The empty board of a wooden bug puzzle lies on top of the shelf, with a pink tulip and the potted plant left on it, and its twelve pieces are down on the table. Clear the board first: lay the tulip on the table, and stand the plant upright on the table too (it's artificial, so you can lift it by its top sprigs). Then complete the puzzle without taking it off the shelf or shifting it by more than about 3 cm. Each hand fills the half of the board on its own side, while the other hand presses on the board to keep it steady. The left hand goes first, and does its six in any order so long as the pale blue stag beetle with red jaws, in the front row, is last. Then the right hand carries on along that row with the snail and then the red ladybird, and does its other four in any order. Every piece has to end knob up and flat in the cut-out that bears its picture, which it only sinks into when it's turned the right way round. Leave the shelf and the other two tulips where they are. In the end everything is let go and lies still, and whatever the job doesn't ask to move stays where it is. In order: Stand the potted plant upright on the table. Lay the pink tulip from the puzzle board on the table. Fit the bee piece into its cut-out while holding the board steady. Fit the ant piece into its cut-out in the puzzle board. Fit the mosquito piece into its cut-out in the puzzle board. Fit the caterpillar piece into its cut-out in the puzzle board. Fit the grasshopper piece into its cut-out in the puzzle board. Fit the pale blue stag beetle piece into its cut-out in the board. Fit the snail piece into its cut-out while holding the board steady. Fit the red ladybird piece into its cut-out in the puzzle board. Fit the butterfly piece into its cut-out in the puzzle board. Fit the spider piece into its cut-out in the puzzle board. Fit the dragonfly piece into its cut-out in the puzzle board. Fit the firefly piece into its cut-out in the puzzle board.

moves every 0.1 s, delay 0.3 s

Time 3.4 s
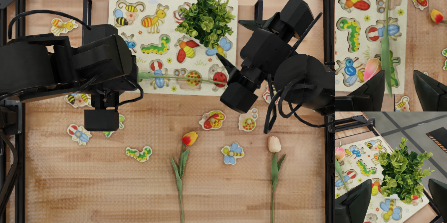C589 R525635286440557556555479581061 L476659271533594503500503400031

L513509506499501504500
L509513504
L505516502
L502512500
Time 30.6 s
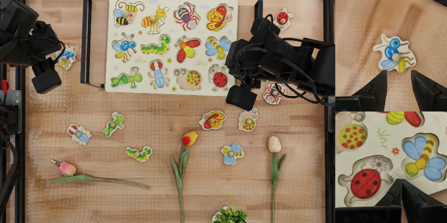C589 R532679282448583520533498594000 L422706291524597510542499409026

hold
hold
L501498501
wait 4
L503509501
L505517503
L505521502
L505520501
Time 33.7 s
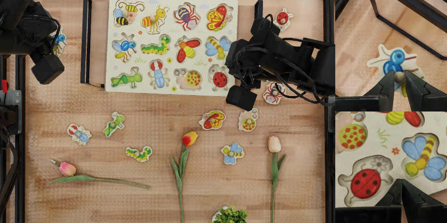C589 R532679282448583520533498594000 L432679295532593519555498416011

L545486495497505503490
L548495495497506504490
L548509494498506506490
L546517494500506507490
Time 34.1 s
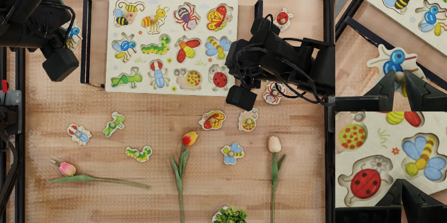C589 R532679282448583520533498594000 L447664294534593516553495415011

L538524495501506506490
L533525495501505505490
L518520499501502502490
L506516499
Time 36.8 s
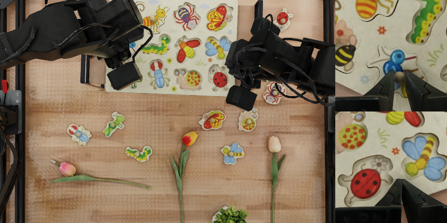C589 R532679282448583520533498594000 L472679291525596511542500409011

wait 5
L500500500500500500516
L500499500500500500516
L500494500500500500513
L500490500
L500483489502503498500
L501479478504506497500
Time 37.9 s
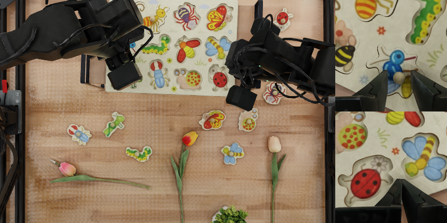C589 R532679282448583520533498594000 L473679291525596511542500409025

L502481464504509496500
L501486456503510496500
L501498446501512498500
L501507441500513499500
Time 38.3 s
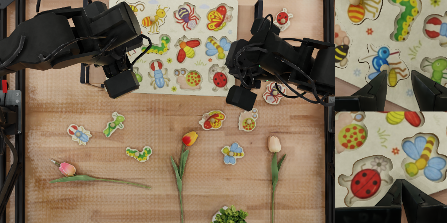C589 R532679282448583520533498594000 L473673285528595513537502407026

L500521437499513501500
L500527436499513502500
L498536439498512503500
L497540442498511503500
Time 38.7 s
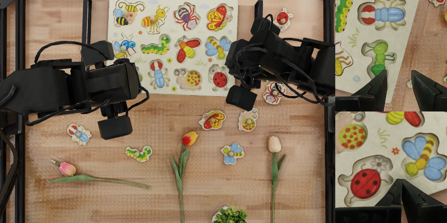C589 R532679282448583520533498594000 L474673264532594509521502402026

L497544450498509503500
L498544455498508503500
L499541466499505502500
L499538472499504502500
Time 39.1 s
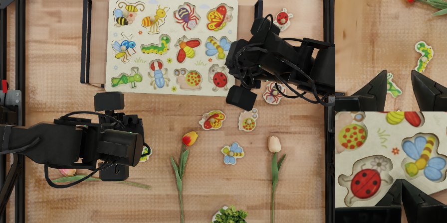C589 R532679282448583520533498594000 L473688240529596502505501400026

L501528486
L503520495
L503509501
L501503500
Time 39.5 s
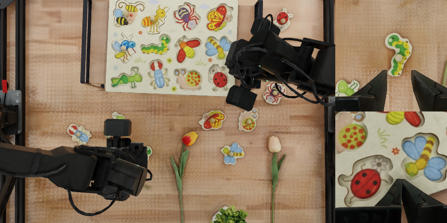C589 R532679282448583520533498594000 L473704227526596498497499400026

hold
hold
L502509500
L505517500501500499500
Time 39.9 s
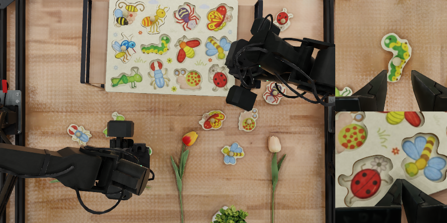C589 R532679282448583520533498594000 L474707226526596498497499400026

L505520500
L505519500
L503514500
L502510500
L501505500500500500481
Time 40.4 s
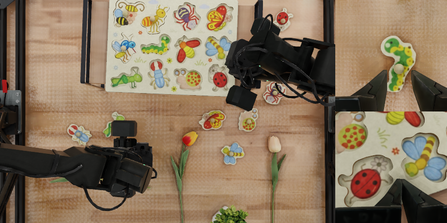C589 R532679282448583520533498594000 L476713227527596499498500400026

L500502500500500500481
L500500501500500500489
L500500501
L499501500
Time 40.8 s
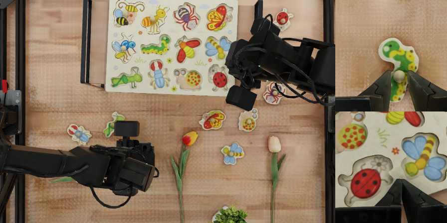C589 R532679282449583520533498594000 L476717226527596499497500400015

hold
L499495500
L499489500
L504474507
L508464514501499499490
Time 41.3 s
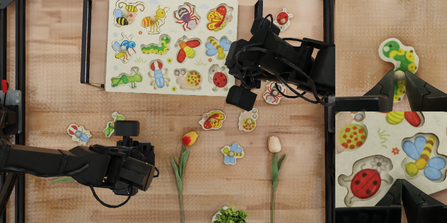C589 R532679282449583520533498594000 L476717227527596499497500400011

L512453523501497497490
L513448528501496497490
L514444536501495497490
L513444540502495497490
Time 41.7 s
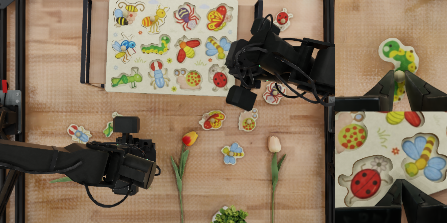C589 R532679282448583520533498594000 L478706230528596500499500400011

L513448546502493497490
L512452549501492497490
L511462553501491499490
L510470555500490500490
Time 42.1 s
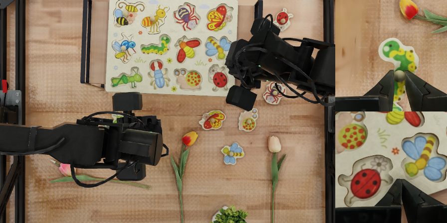C589 R532679282449583520533498594000 L484684245531595504506502400011

L509481555499490501490
L507489554499490502490
L506500550498490503490
L504506547497490503490
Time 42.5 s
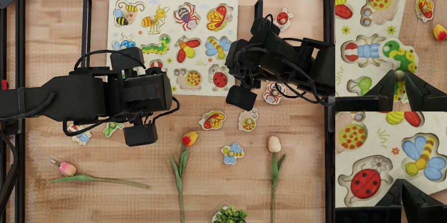C589 R532679282448583520533498594000 L488670266532594509519503402011

L503513539497492502490
L503515532498493501490
L503516517499496501490
L502514505
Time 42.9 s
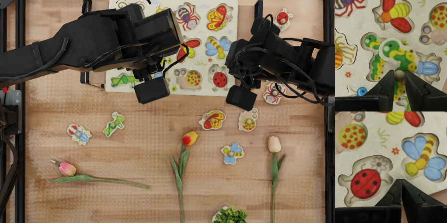C589 R532679282448583520533498594000 L489671286527596510533501405011

L500507500
L500503501
hold
hold
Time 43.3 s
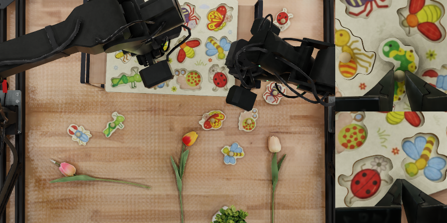C589 R532679282449583520533498594000 L490677292525596510537500407011

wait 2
L500500500
L501501500
L501502500
L500503500
L500504500
L501504500
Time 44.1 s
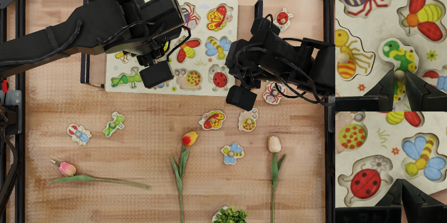C589 R532679282449583520533498594000 L490677292525596510537500407011

L500504500
L500504499
L500503500
hold
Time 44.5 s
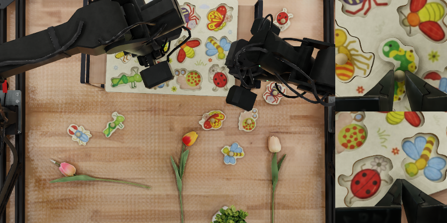C589 R532679282448583520533498594000 L490678292525596510537500407011

hold
hold
L500500500500500500515
L500499500500500500516
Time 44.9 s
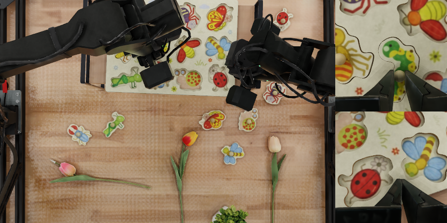C589 R532679282448583520533498594000 L490679292525596510537500407011

L499495500500500500513
L500491500
L495486490501499500500
L489483481503496500500
L483485470504494500500
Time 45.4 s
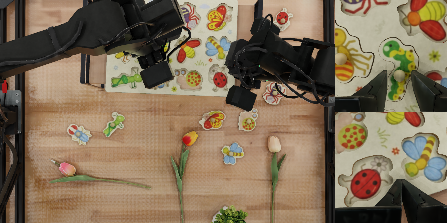C589 R532679282448583520533498594000 L490678292525596510537500407026

L478488464504492500500
L474496458503491498500
L473501456502490497500
L471513455500490497500
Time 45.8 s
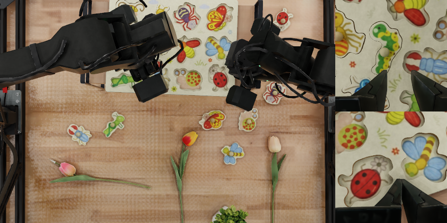C589 R532679282448583520533498594000 L485672283524596515542504409026

L470521454499491498500
L469532457498491498500
L469540459496491499500
L471547464495492500500
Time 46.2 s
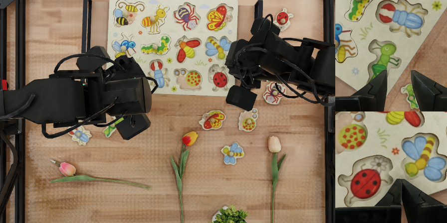C589 R532679282448583520533498594000 L474674265525595521554505416026

L473551469495493502500
L478549476496495502500
L483545482496496502500
L493533492498497501500
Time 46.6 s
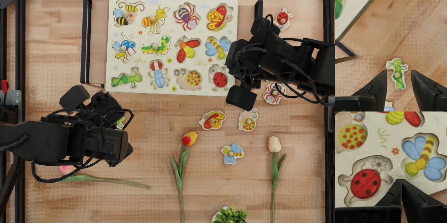C589 R532679282448583520533498594000 L462690249523595520563501423026

L500522500
L502509502
L501503501
L500501499
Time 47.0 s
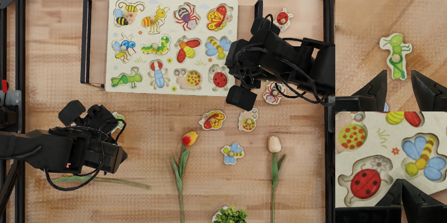C589 R532679282448583520533498594000 L457706243520596517567499426026

hold
hold
hold
hold
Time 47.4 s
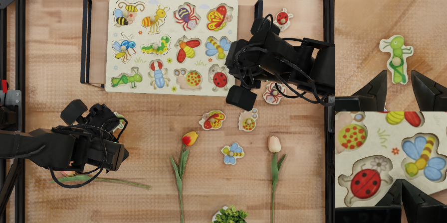C589 R532679282448583520533498594000 L457707244520596518568499426026

L501509502
L503518504500501500500
L504521505
L504518504
L503514503
L501511502
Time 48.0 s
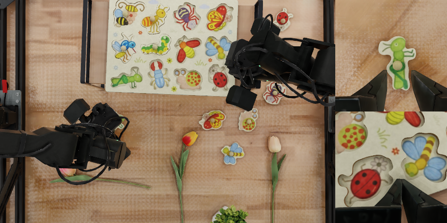C589 R532679282448583520533498594000 L458712245520596518567499426026

L501505501500500501481
L500502500500500501481
L500500499500500500489
hold
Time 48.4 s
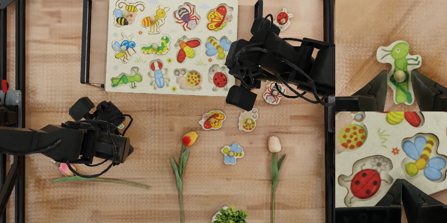C589 R532679282448583520533498594000 L459717246520596518567499426022

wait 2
L499495500
L499489500
L505474498501505499490
L510462495502510497490
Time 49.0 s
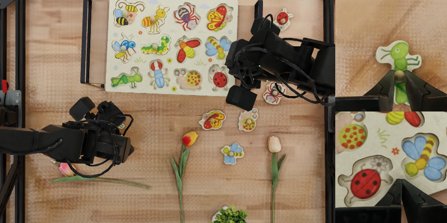C589 R532679282448583520533498594000 L459717246520596518567500426011

L513450496503515496490
L514444499503518496490
L515441506504520497490
L515441510504520497490
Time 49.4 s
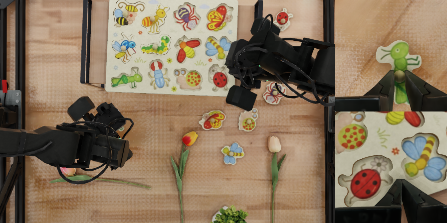C589 R532679282448583520533498594000 L461706245523596517560500420011

L513448518504519498490
L513454525503518499490
L511467532502515501490
L511475535501513502490
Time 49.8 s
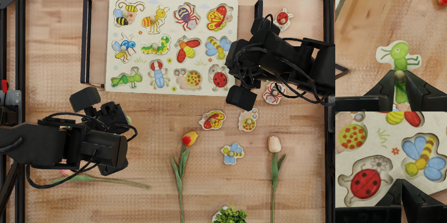C589 R532679282448583520533498594000 L467683248531594514536502407011

L508489537500509504490
L507497538498507504490
L505507534496504504490
L503513529496502504490
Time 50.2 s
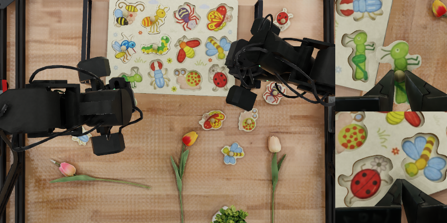C589 R532679282448583520533498594000 L472671261532594509516504401011

L502515516498500502490
L502514506
L501508500
L500502500
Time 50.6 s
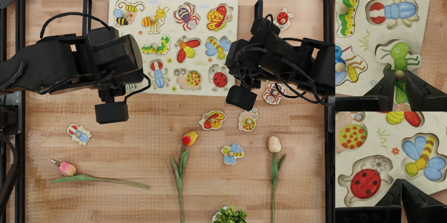C589 R532679282448583520533498594000 L473674274527596503512500401011

hold
hold
hold
L500499501500501500490
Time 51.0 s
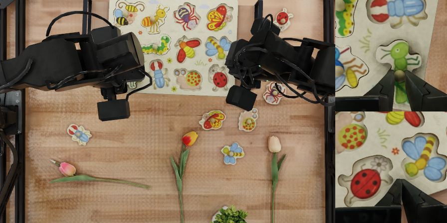C589 R532679282448583520533498594000 L473677274526596502512499401011

L501500500
L501501500
L501502500
L500504500
L500505499
L500506500
L500505500
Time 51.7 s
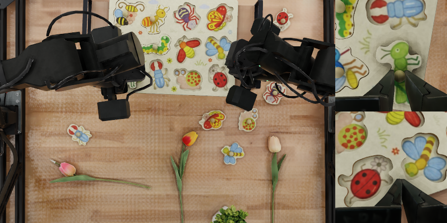C589 R532679282448583520533498594000 L474677274527596502511499401011

L500503500
hold
hold
hold
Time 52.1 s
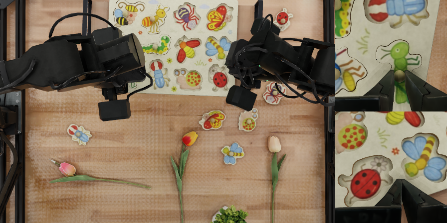C589 R532679282448583520533498594000 L474679274527596502511499401011

L500500500500500500516
L499499500500500500516
L500494500500500500513
L500490500
L491487492501494499500
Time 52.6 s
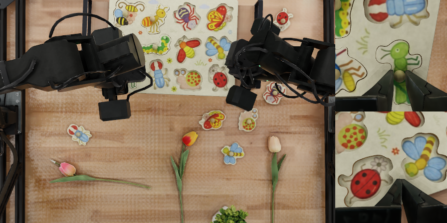C589 R532679282448583520533498594000 L474679274527596502511499401019

L482487482501489499500
L472492473501482499500
L466499468500479499500
L461510463499476499500
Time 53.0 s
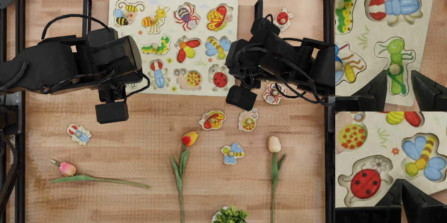C589 R532679282448583520533498594000 L471675272527596504516500401026

L459519460499476499500
L458532460498477500500
L458539461498479501500
L460545466498482501500
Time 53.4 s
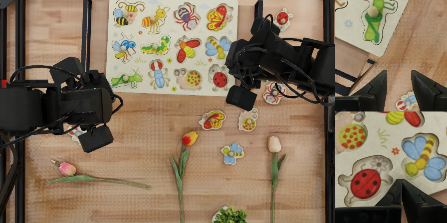C589 R532679282448583520533498594000 L458676258525596513544500410026

L462547469499484501500
L469544477499488501500
L475540482499491500500
L488530492499497500500
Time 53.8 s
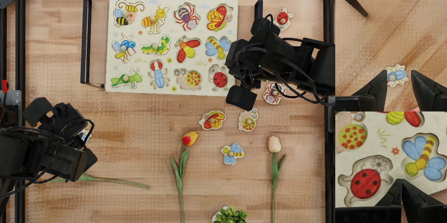C589 R532679282448583520533498594000 L441692242520596518567500426026

L499521500
L503510503
L500504501
hold
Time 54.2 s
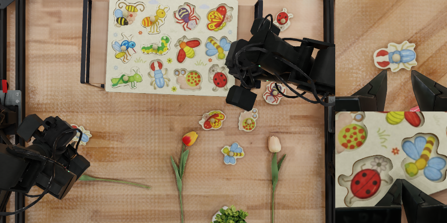C589 R532679282449583520533498594000 L433706236518596519574499433026

hold
hold
hold
L501509502
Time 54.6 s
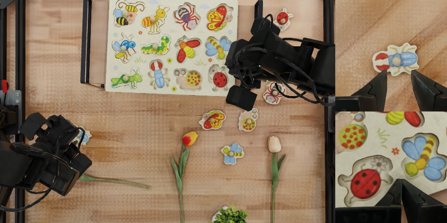C589 R532679282448583520533498594000 L434707237518596519574500433026

L504517503501501500500
L504521504
L504519504
L503514503
L502510502
